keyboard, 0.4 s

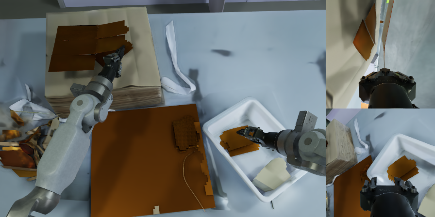R 269 875 405, -35 80 49, 84 49 -22, 52. L -144 795 713, 28 12 95, -15 -97 16, 2. Camera 1027, 0 87 50, 100 0 0

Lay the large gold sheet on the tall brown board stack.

R> a62 f2 s2 i4 q3 l8 z14 L> d13 f11 w42 k4 j1 x2
